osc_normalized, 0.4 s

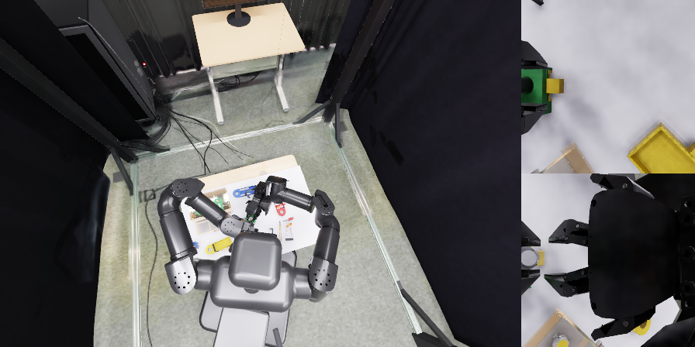R 277 45 101, -62 22 -76, 34 94 0, 21. L 235 61 88, 20 -7 -98, 34 94 1, 35. Camera 66 -6 1294, 38 2 -92, 8 -100 2

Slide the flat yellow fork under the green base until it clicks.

[-0.002, 0.002, 0.000, 0.000, 0.000, 0.000, 1.00, -0.009, 0.002, 0.020, 0.000, 0.000, 0.000, 0.32]
